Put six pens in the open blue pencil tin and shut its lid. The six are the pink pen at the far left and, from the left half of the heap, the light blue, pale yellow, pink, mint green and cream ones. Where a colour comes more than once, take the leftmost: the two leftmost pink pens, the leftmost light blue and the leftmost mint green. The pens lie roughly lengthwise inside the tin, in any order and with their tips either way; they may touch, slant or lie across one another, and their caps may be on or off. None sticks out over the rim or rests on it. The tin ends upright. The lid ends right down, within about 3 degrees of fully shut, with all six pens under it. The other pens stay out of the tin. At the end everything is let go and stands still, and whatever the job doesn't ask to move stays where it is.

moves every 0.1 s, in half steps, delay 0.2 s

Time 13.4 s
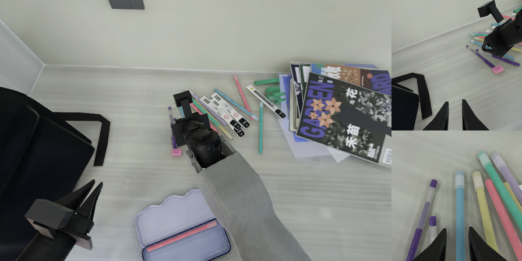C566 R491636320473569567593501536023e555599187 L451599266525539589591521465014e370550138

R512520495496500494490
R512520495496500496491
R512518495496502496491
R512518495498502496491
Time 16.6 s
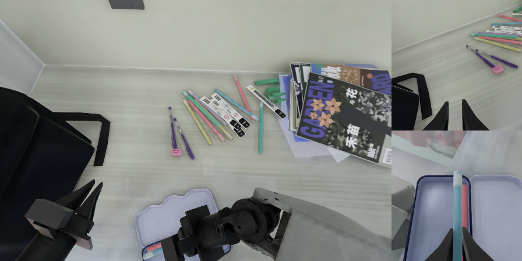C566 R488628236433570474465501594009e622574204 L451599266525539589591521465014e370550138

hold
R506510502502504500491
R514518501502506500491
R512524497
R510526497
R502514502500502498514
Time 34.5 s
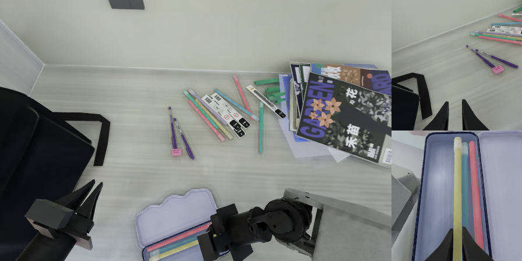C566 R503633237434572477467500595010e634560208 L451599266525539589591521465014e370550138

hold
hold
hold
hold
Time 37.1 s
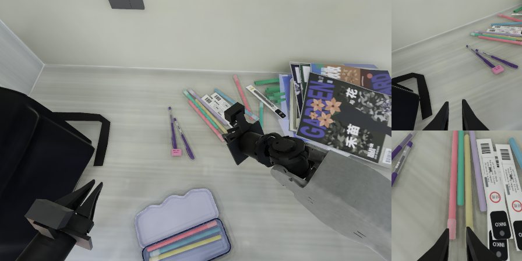C566 R521631306457572554579501562018e620577199 L451599266525539589591521465014e370550138

R500496508
R500494506
R498494504
R500496504
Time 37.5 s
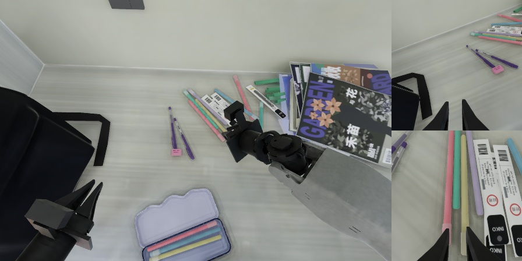C566 R521631308457572555579500561018e620577200 L451599266525539589591521465014e370550138

R500496504
R500496502
hold
hold
hold
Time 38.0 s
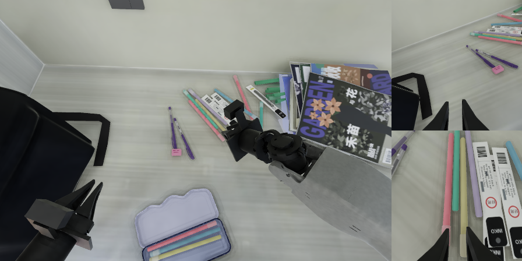C566 R521631308457572555579500561018e619577200 L451599266525539589591521465014e370550138

R505508510
R509514518
R511510517
R501510510
R490514507
R488518505
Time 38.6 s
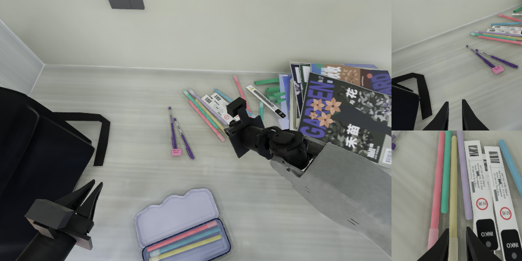C566 R523632311458572555579500561018e619577201 L451599266525539589591521465014e370550138

R494510502
R496508504
R494510506
R494512508
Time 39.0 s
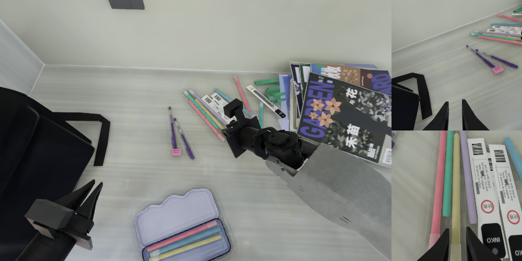C566 R522635312457571555579500561018e618578202 L451599266525539589591521465014e370550138

R492514504
R494508502
R498508500
R498508496
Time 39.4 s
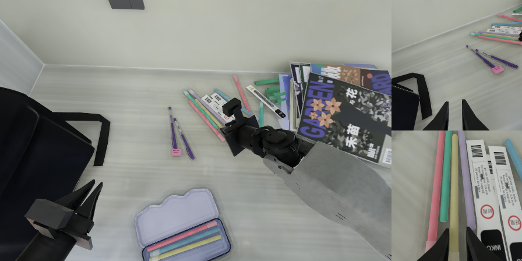C566 R521636313457571556579500561018e616578203 L451599266525539589591521465014e370550138

R498508496
R498508496
R498508496
R498506496
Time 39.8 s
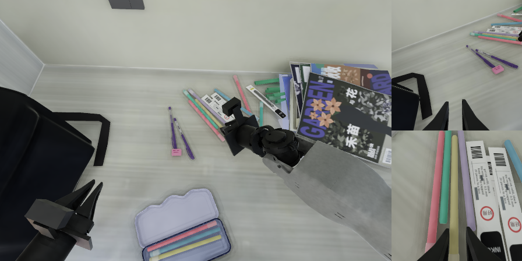C566 R521636314457571556579500561018e616578203 L451599266525539589591521465014e370550138

R500504498
R500504498
R500504498
R498506496498500500495
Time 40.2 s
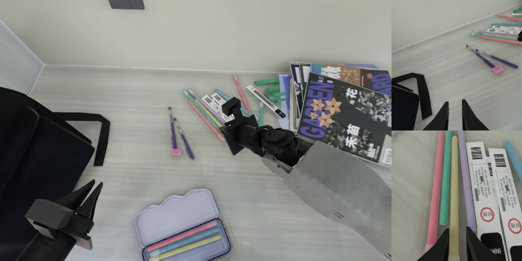C566 R521636314457571556579500561018e616578203 L451599266525539589591521465014e370550138

R496506492498500500495
R496506494500500500483
R500506494500500500487
R502506496498502498492
R502506496498502498492
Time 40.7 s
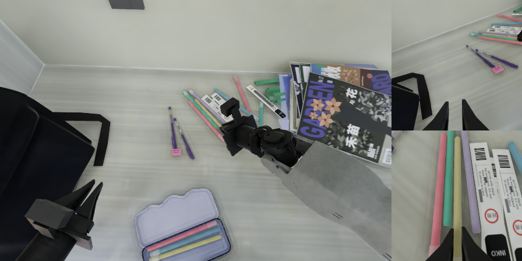C566 R520636314456570556579500562008e616579203 L451599266525539589591521465014e370550138

R502504496500502498492
R504492496
R504478496
R504460498
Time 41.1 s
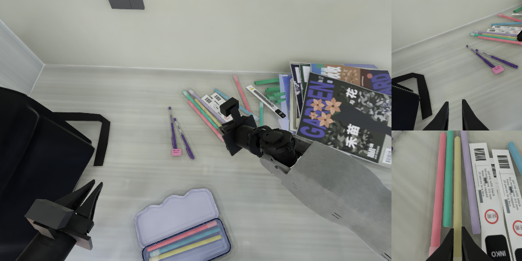C566 R519636314457571556579500561008e615579203 L451599266525539589591521465014e370550138

R500444500
R501430488502488502493
R498426470502476502493
R497446440502462500493
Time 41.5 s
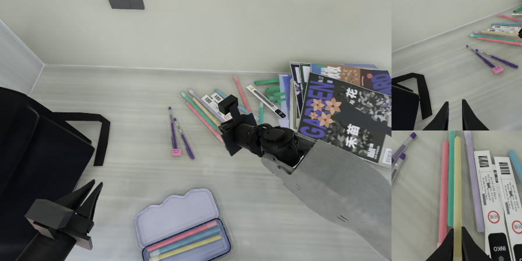C566 R518628311455571554577501564008e619576203 L451599266525539589591521465014e370550138

R495470416504454498493
R492490398502450498493
R494494396502452498493
R493488404504452500493
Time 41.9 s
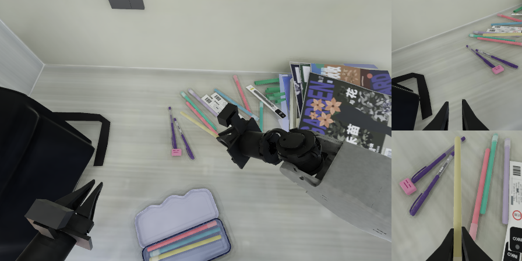C566 R515622296442571539557502582008e627569204 L451599266525539589591521465014e370550138

R489486406504452502493
R489486408504452500493
R487486407504452500493
R485488403502450502493
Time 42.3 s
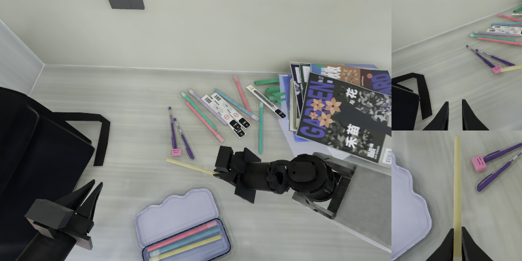C566 R512624273432572516525502597008e636562203 L451599266525539589591521465014e370550138

R483488403502450502493e508492500
R485494409504452502493e500500500
R481500407502456502493
R484516419500466502493
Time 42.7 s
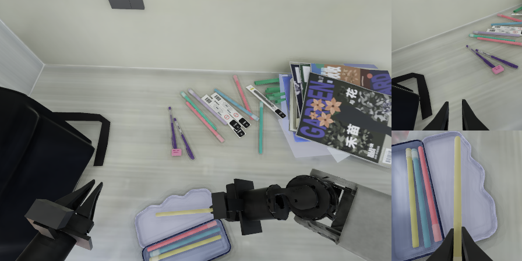C566 R509623252431572491489501599008e638558204 L451599266525539589591521465014e370550138

R487522437500476502493
R486516467502488502493
R491516478
R495518488
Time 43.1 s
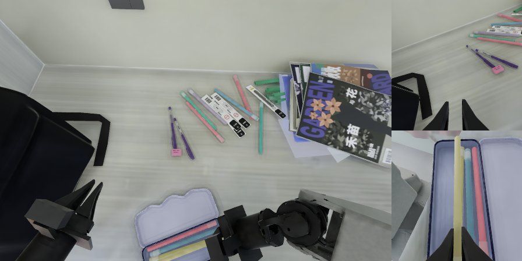C566 R507628236434572476467501594008e637559203 L451599266525539589591521465014e370550138

R498520494
R498516500
R496512502
R496504502
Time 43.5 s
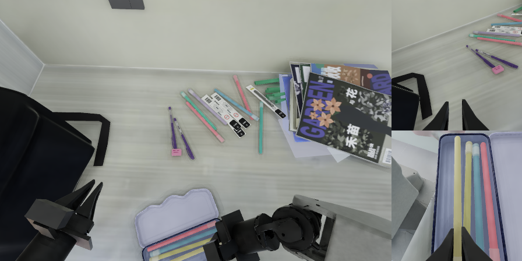C566 R507632234435572476467502594008e636561203 L451599266525539589591521465014e370550138

hold
R498496500
R498496502
R498496502
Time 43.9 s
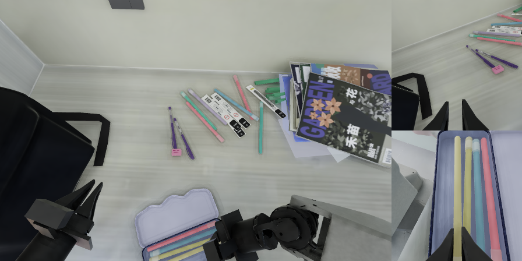C566 R506633234434572476467501594008e636561203 L451599266525539589591521465014e370550138

hold
hold
R500500500502500500514
R500500500500500500507
R500498500500500500505
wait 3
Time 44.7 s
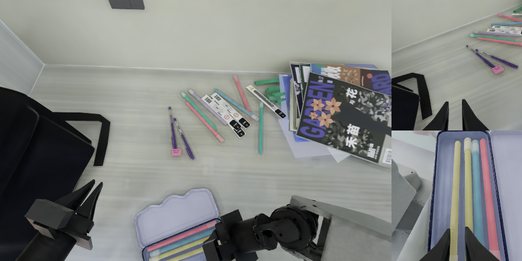C566 R506633234434572476467500594015e636561203 L451599266525539589591521465014e370550138

R500478500
R500456500
R505438526500520500500
R517432557502542500500
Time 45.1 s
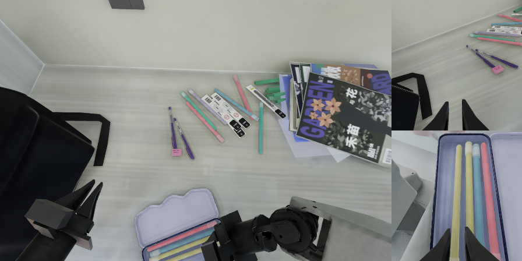C566 R505630233434571476466500594015e637560202 L451599266525539589591521465014e370550138

R530462580502552498514
R536494574498548498514
R534514576496548498509
R529510583498550500500e494524464
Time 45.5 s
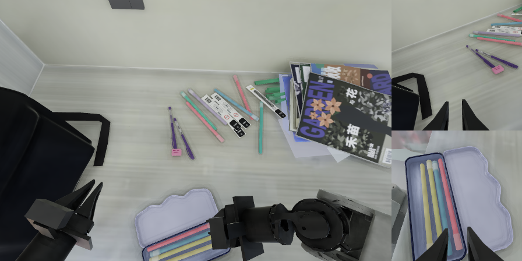C566 R509619249430571500498498600027e640558198 L451599266525539589591521465014e370550138

R529506587498550500500e486530467
R527510583496550500500
R522514577496548500500
R522512579498548500500
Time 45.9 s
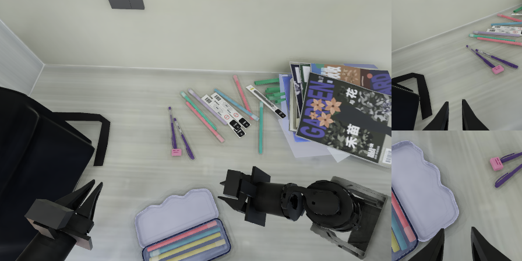C566 R515619267433571522530498596028e639561193 L451599266525539589591521465014e370550138

R523508583498550500500
R521508583498550500500
R510518580498544502500
R500528574496542502500
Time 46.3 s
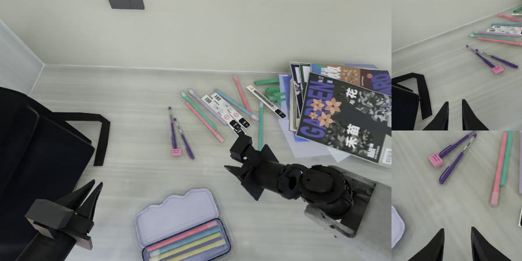C566 R521620285445571544562498579028e633568191 L451599266525539589591521465014e370550138

R487538561496524502500
R472546542498506502500
R476536529
R488522529
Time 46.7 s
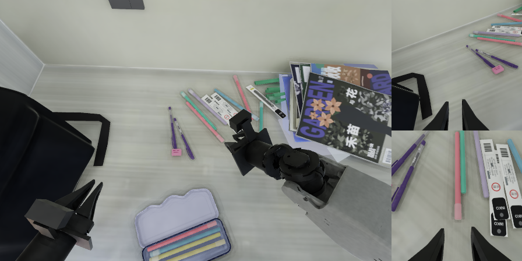C566 R521626298456571555578500562028e622578191 L451599266525539589591521465014e370550138

R495506520
R497498510
R496496504
R496496504
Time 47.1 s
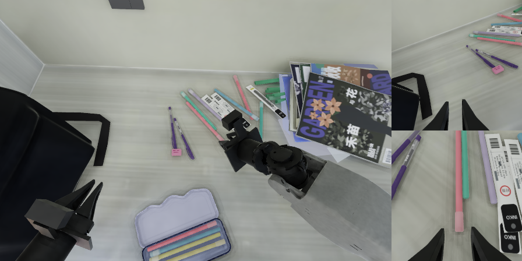C566 R520631302457572555578500562028e619580194 L451599266525539589591521465014e370550138

R498496504
R498498504
hold
hold
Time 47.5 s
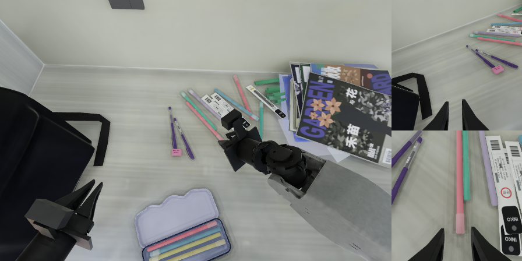C566 R519631302456571555578500562028e618580194 L451599266525539589591521465014e370550138

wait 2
R498506502
R496512504
R494518506
R492520504
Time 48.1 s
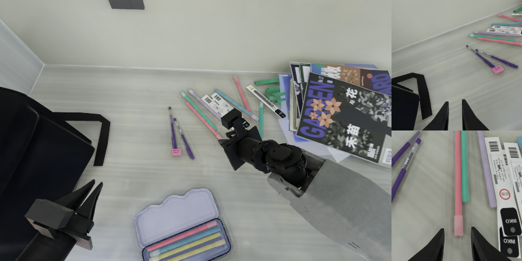C566 R519631303456571555578500562028e618580195 L451599266525539589591521465014e370550138

R492518506
R494514504e499498512
R494512504e499496514
R498512508
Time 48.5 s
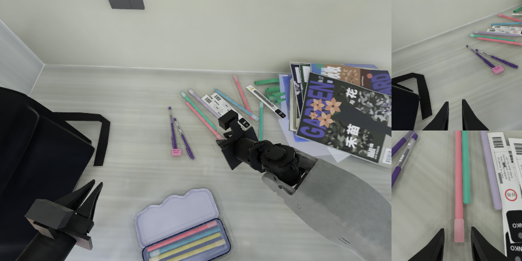C566 R517635304456571555578500563028e616581196 L451599266525539589591521465014e370550138

R503512510
R504512506
R504510500
R502510498
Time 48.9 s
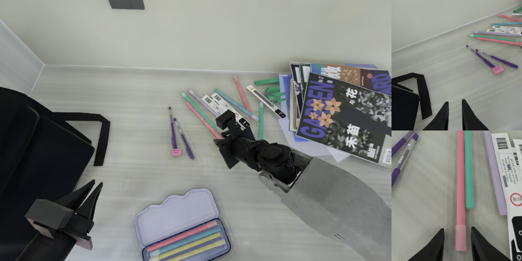C566 R517636305455571555578500563028e616581197 L451599266525539589591521465014e370550138

R502508498
R504508496
R502506498
R502508498
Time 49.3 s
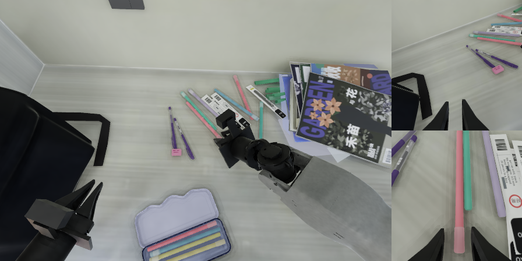C566 R517636305455570555578500563028e616581198 L451599266525539589591521465014e370550138

R502506498
R502506498498500500472
R502506498498500500472
R508506502500500498485
R510506501500502496490
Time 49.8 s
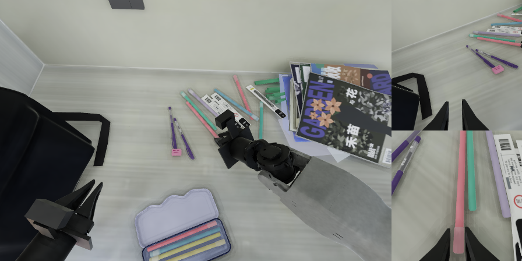C566 R515636305454570554577502563011e616581198 L451599266525539589591521465014e370550138

R510506501500502496490
R508506502500502498490
R510492501
R510476503
R506458502
